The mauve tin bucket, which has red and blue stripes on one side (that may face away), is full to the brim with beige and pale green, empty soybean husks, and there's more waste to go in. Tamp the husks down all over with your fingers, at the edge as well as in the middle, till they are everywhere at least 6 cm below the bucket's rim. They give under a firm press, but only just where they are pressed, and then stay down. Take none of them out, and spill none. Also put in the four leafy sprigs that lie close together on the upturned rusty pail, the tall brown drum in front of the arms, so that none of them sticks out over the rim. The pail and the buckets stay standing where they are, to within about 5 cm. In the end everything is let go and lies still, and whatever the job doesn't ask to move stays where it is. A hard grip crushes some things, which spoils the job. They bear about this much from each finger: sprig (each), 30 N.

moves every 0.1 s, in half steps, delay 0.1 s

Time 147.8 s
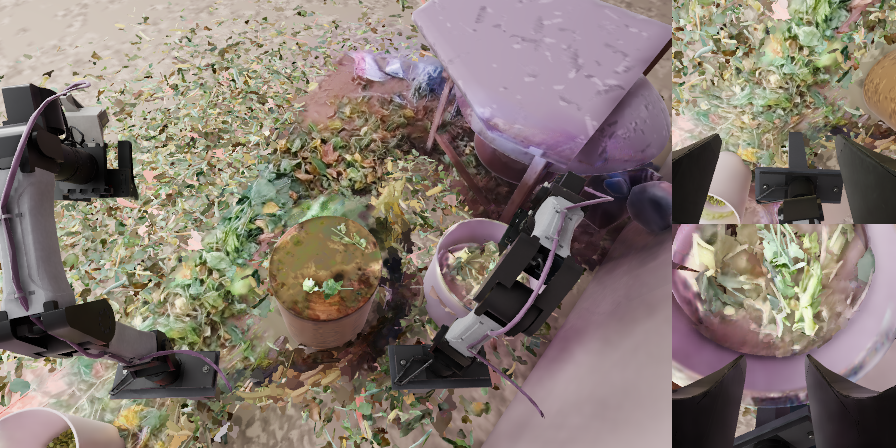C560 R605708354512597519582501442044 L391654360495586551600501507087

R472494532497480501500
R453492550497470501500
R435494562495460502500
R417500570490450502500
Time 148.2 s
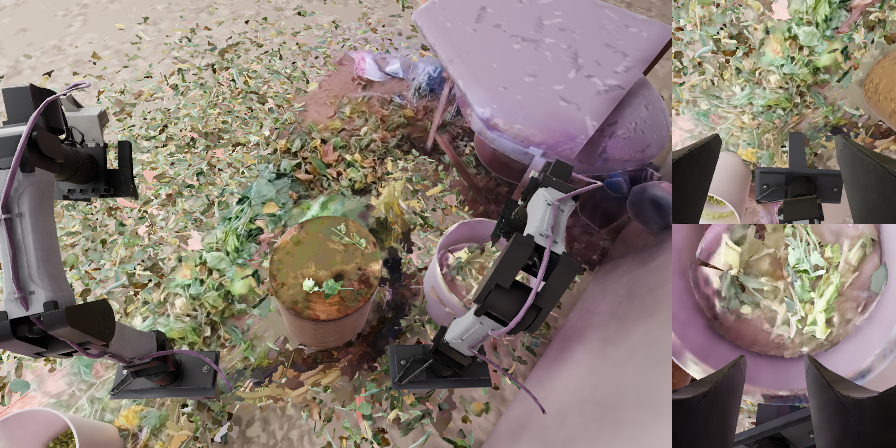C560 R598704361510597521589501454044 L391654360495586551600501507087

R399502573488442502500
R381500572488436502500
R364498567489432500500
R350498559489428500500
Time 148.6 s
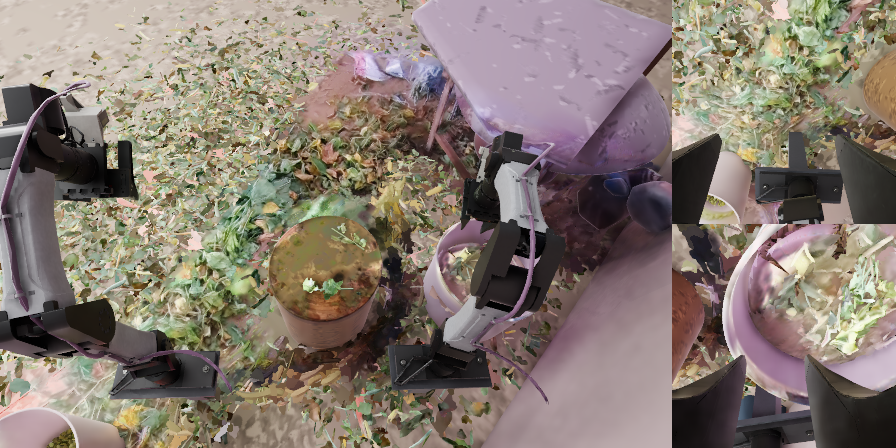C560 R577701374502598519599500488044 L391654360495586551600501507087

R338500546489426500500
R332502530490426498500
R326504513488426497500
R328506496488428497500
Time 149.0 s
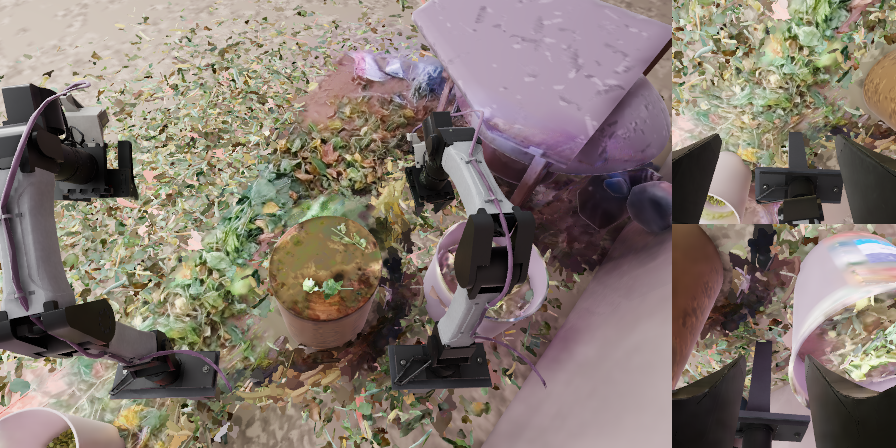C560 R547698380495599516595500530044 L391654360495586551600501507087

R336510482489430495500
R350512470489436495500
R366512462491442496500
R384514461491448496500
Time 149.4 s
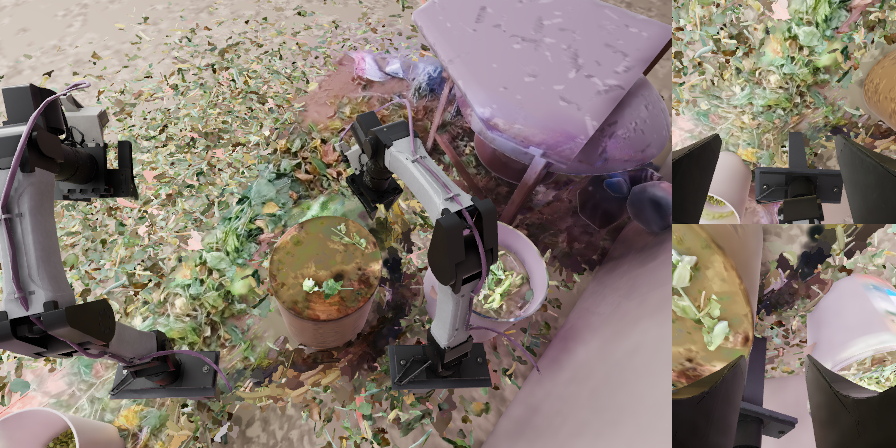C560 R519696375492599511578499563044 L391654360495586551600501507087

R406516461491456496500
R431520469493466497500
R459522479493478497500
R482520491493488495500
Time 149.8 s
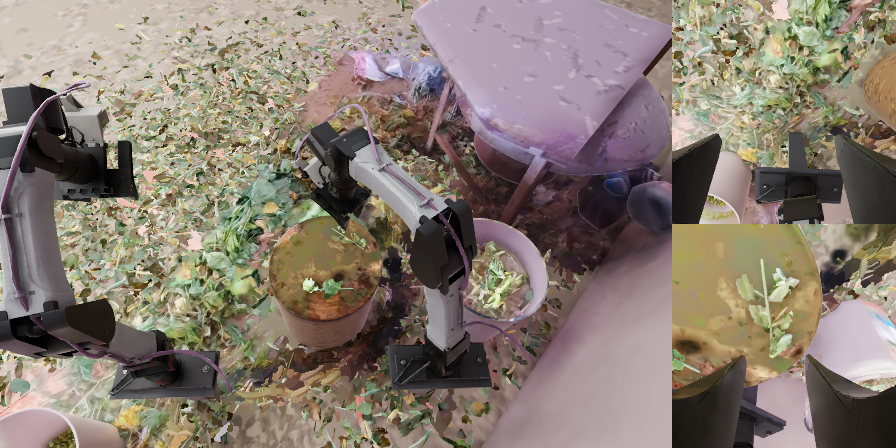C560 R506695369491599508564499577044 L391654360495586551600501507087

R494522498493492497500
R497524501493494497500
R497524501493496497500
R497524501493496497500
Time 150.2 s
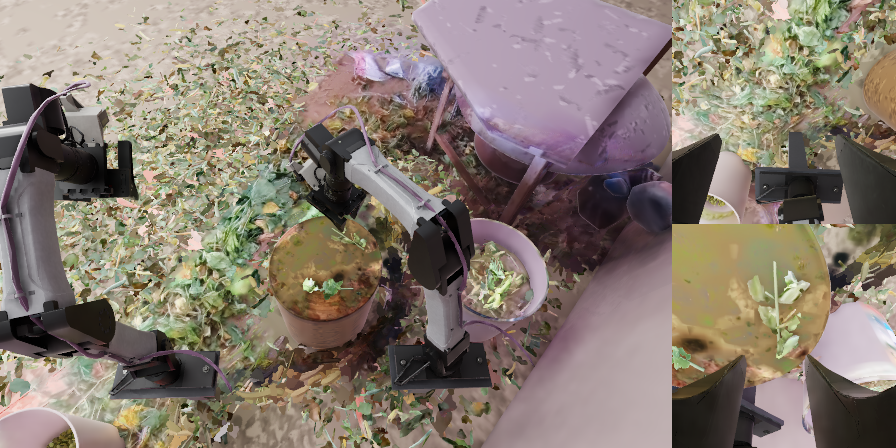C560 R505695369491599508563499578044 L391654360495586551600501507087

R497522501493496497500
R500518500494496498500
R500510500
hold
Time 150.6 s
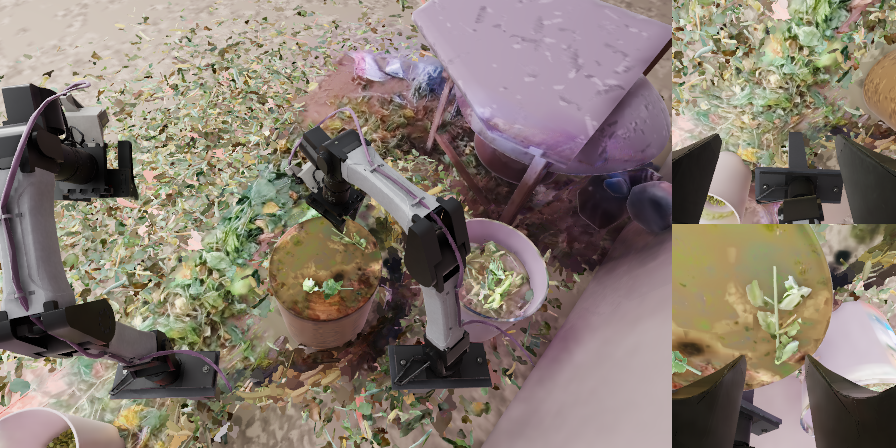C560 R505697369493600506562499579044 L391654360495586551600501507087

hold
hold
hold
hold
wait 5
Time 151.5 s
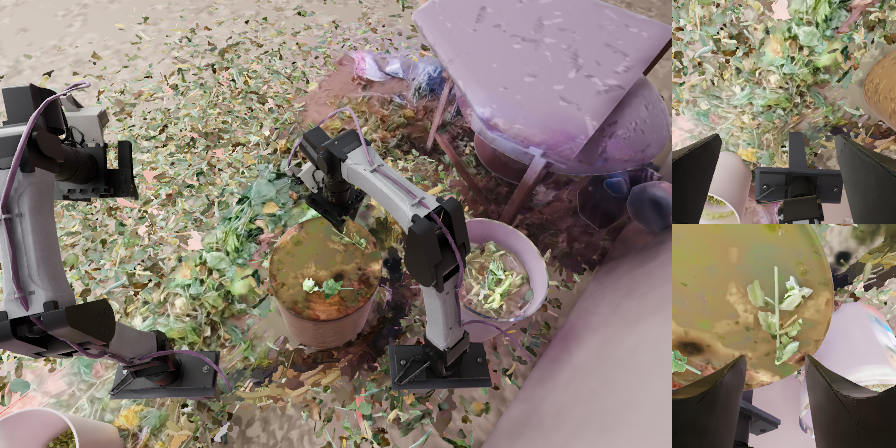C560 R505697369493600505561500579044 L391654360495586551600501507087

hold
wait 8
R503530499
R505560498
R504552500
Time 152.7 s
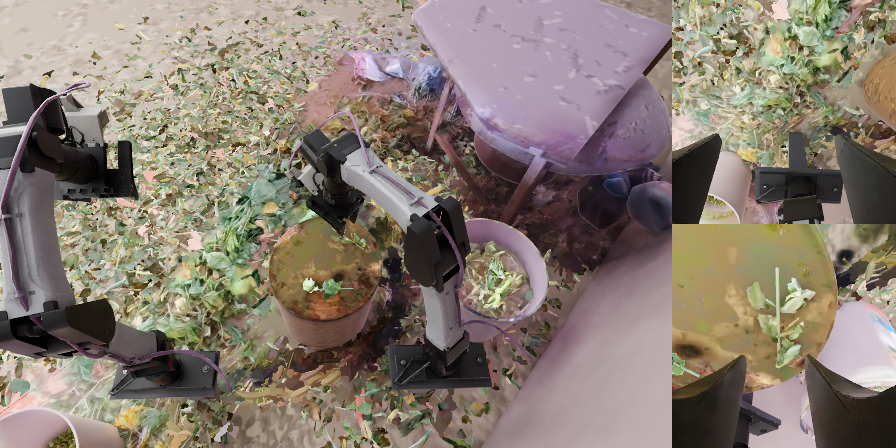C560 R506703368494600504561501579044 L391654360495586551600501507087

R502536501
R495532507505500504500
R498530506
R498522506
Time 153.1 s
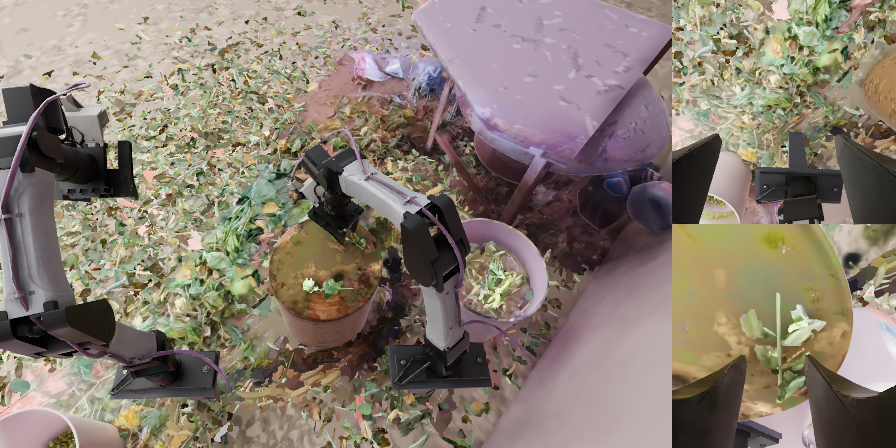C560 R506711367495600503561501579044 L391654360495586551600501507087

R497516507
R497516507
R497516507504500502494
R497516507502500501494
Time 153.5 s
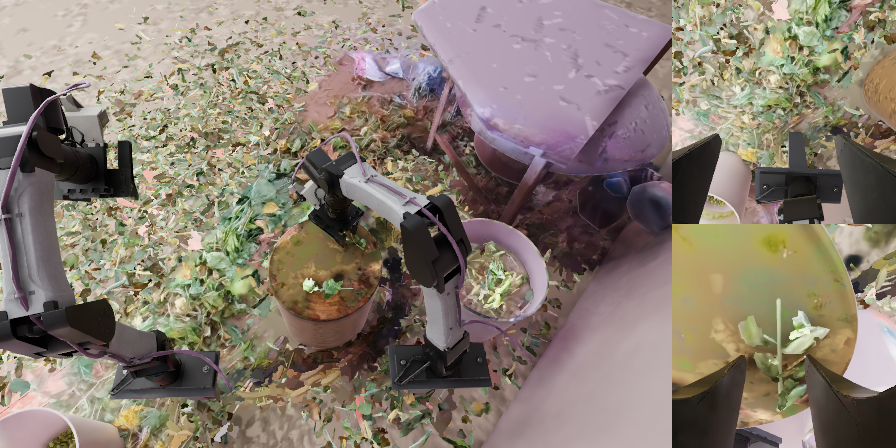C560 R506712367494600504561500579042 L391654360495586551600501507087

R496516505501500503489
R494516504501500503489
R495516502499500502489
R496516500497500501489
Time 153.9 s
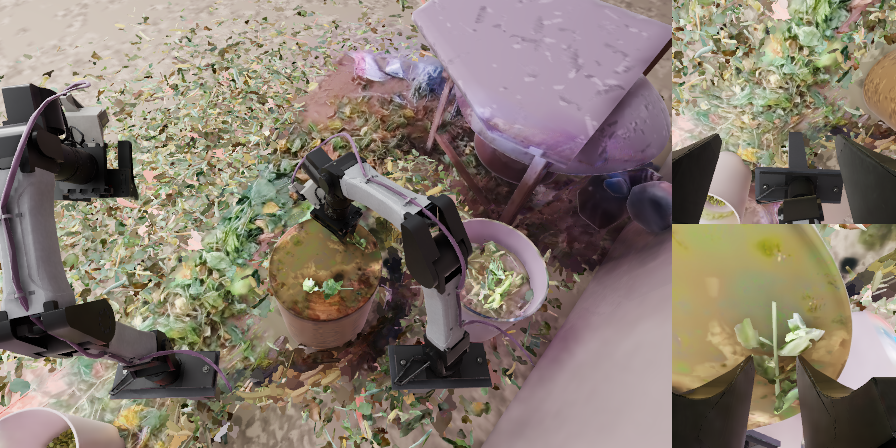C560 R506712368494600506561499579028 L391654360495586551600501507087

R498516499497500501489
R498516499497500501489
R499516497496500498490
R500514496496500498492
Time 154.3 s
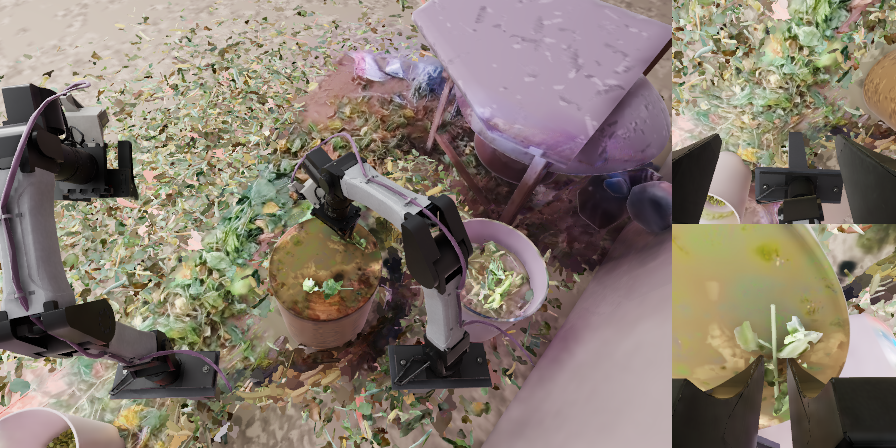C560 R506712369493600507561499579014 L391654360495586551600501507087

R500514496496500500493
R500514496496500500495
R500514496496500500495
R500490496496500500504
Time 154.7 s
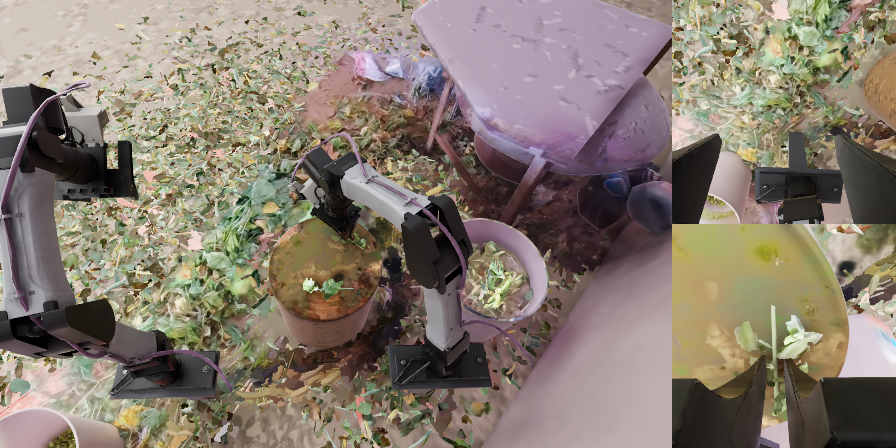C560 R506712369493600507561499579013 L391654360495586551600501507087

R500466496
R497426497
R489384511505500504500
R485402522511500509500
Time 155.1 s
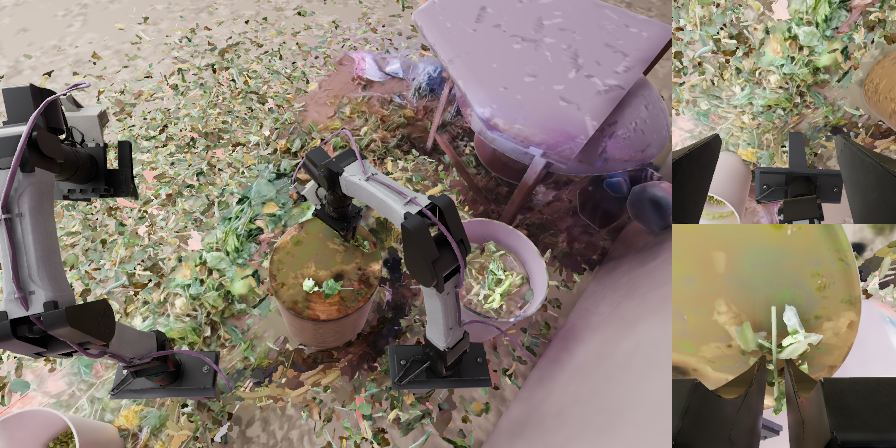C560 R508704366497600500561502579013 L391654360495586551600501507087

R485442522511500509500
R494474510507500505500
R494478508505500504500
R494478510507500505500
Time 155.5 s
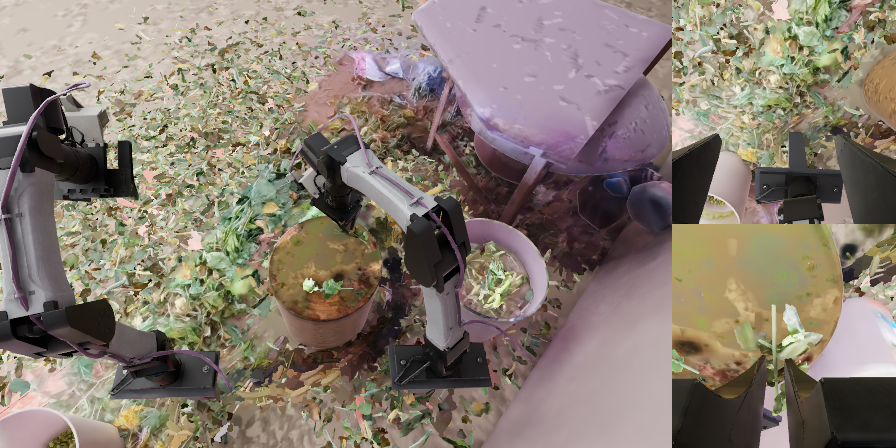C560 R506700367495600503561501579013 L391654360495586551600501507087

R494478510507500505500
R496482509506500502500
R498486506
R501490503
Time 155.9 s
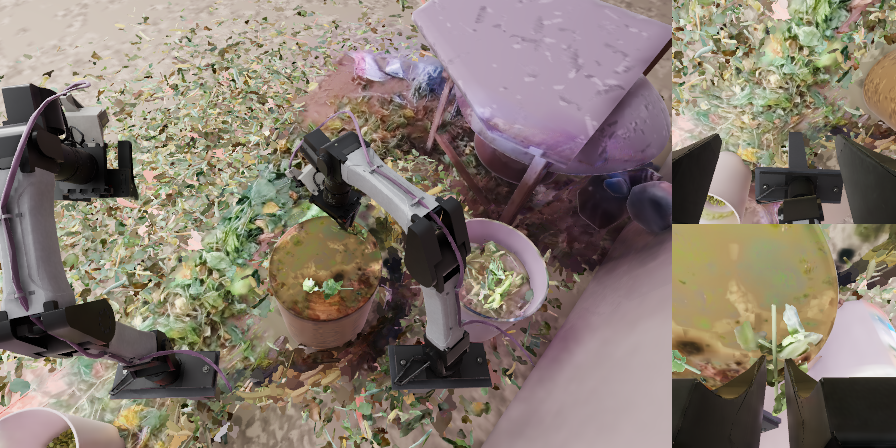C560 R505698368493600505561501579013 L391654360495586551600501507087

R502496501
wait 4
R507498503502504501500
R525500513502512501500
R554502527502524501500
R591504537502538501500
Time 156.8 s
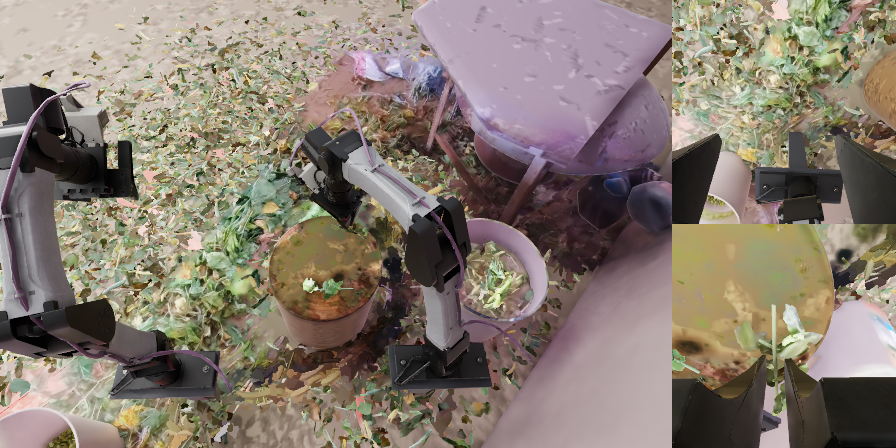C560 R508698370493600505564501577013 L391654360495586551600501507087

R619506543502550501500
R640508543504562502500
R657510534506570502500
R673514522506576502500
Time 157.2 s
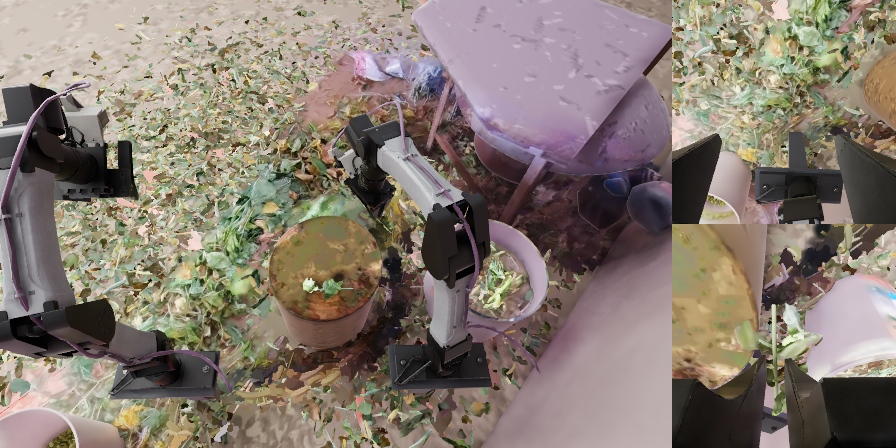C560 R530700378495600507585501553013 L391654360495586551600501507087

R682514504506580502500
R684516485506582500500
R681520466504584500500
R670522451504584500500
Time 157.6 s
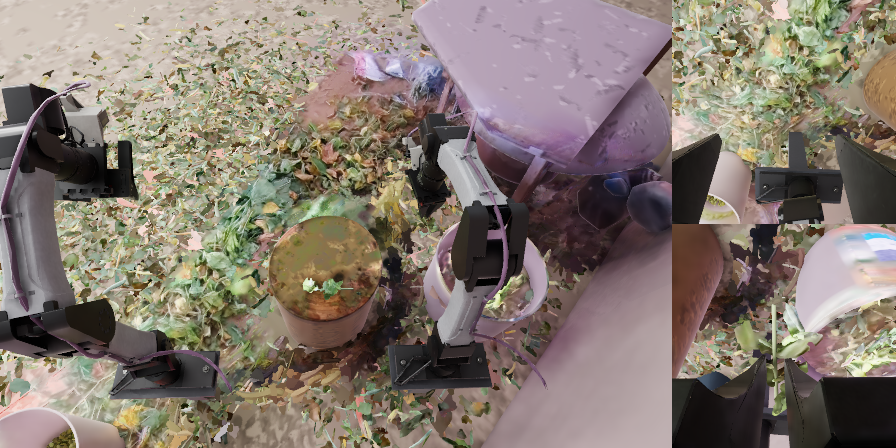C560 R562702378498599512599501510013 L391654360495586551600501507087

R658522438504582500500
R640522428504576500500
R620520424505570498500
R598520426503562497500
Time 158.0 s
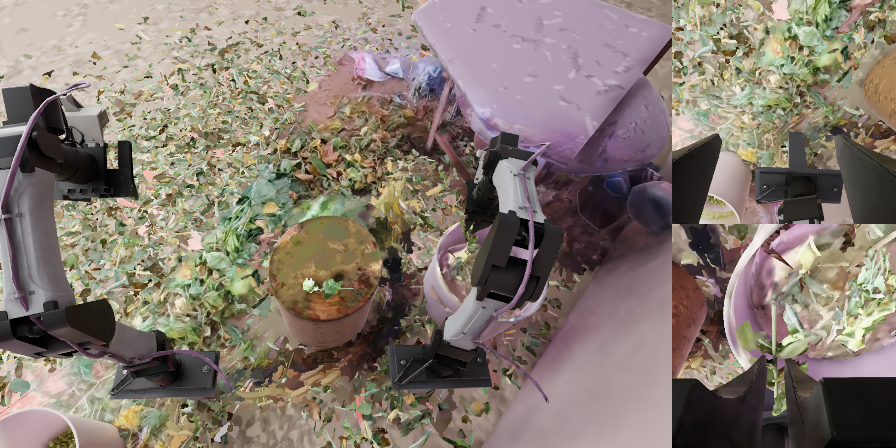C560 R588705368504599514594501467013 L391654360495586551600501507087

R576518432501552498500
R554516447501540498500
R532514464501528498500
R515510478501516498500
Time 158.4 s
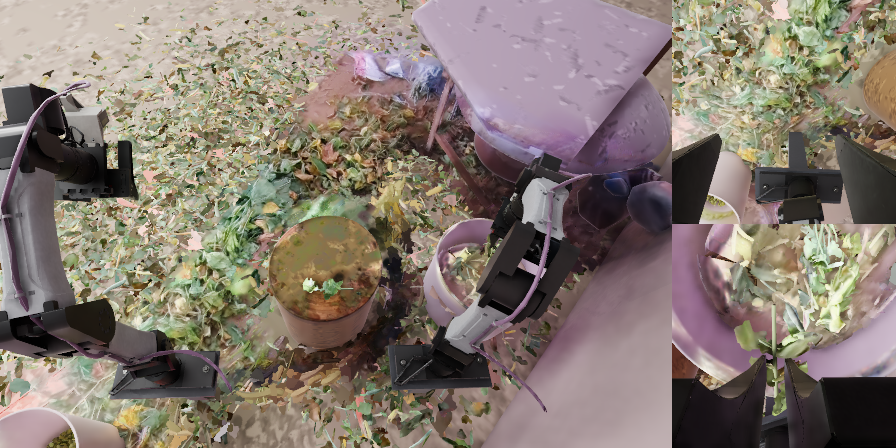C560 R598707359507599513584501446013 L391654360495586551600501507087

R505506487501510498500
R504504491501506498500
R503504493501506498500
R503506493501506498500
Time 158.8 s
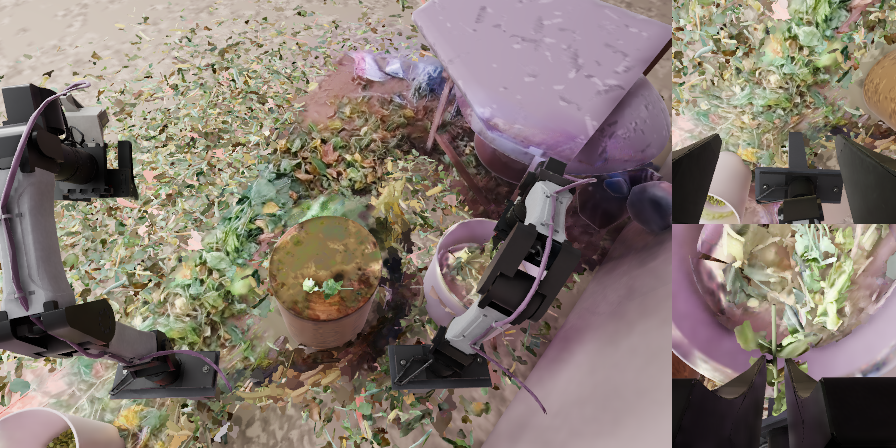C560 R599707359507599513583501445013 L391654360495586551600501507087

R501506492501506498500
R501504492
R502502496
hold
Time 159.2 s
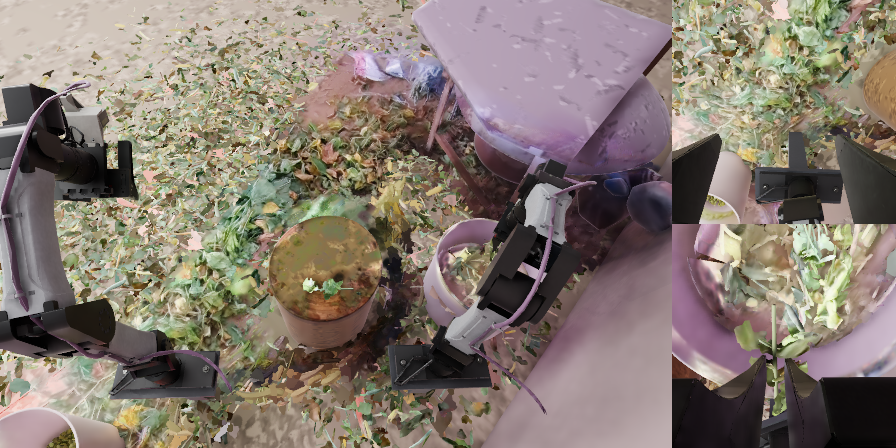C560 R599708358508599514582501443013 L391654360495586551600501507087

hold
hold
hold
R500530500
R500560500
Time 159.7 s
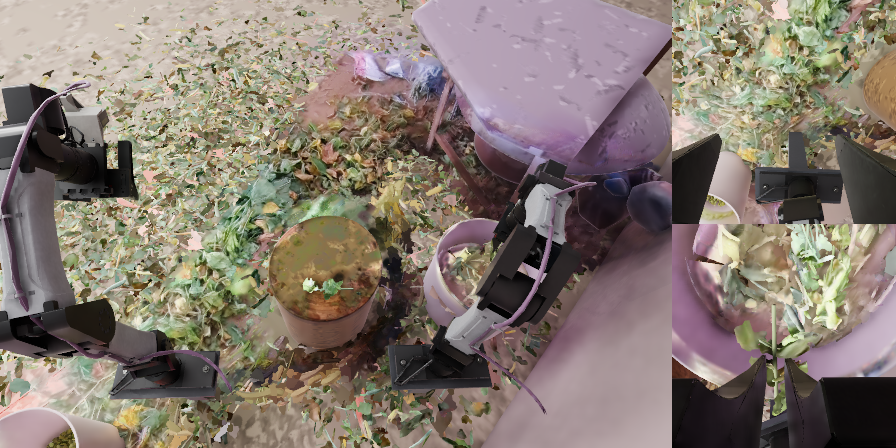C560 R599709359509598515582501442013 L391654360495586551600501507087

R498580495
R497588492495500502500
R496596494494498504500
R493600491491498507500
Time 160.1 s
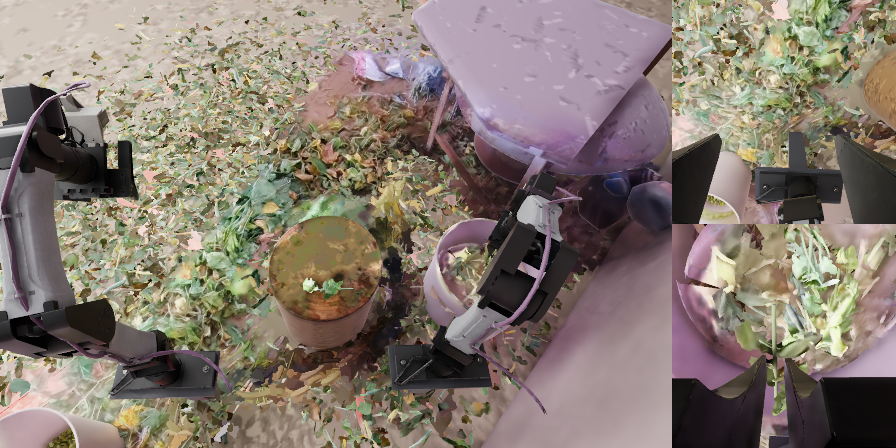C560 R600722360511598518582501442013 L391654360495586551600501507087

R492576488491498507500
R492574488491498507500
R496580494494498504500
R492576492493498506500
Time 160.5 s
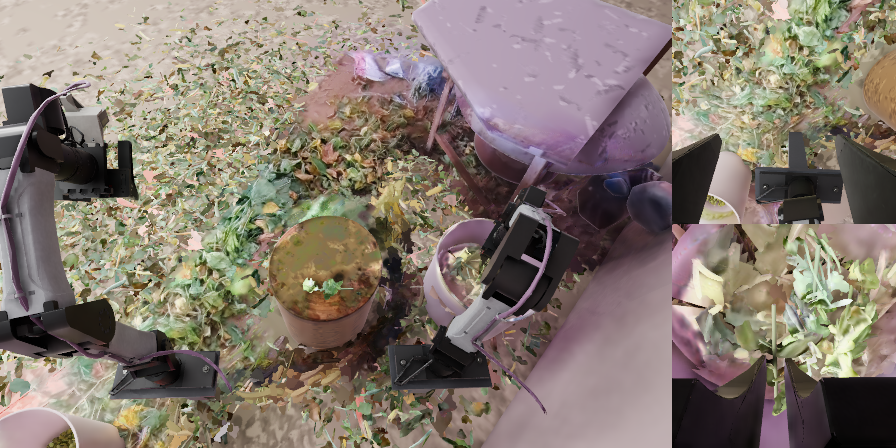C560 R601733360512598518582501442013 L391654360495586551600501507087

R489564485491498507500
R491538490493498506532
R494524493494498504532
R494518493494498504520
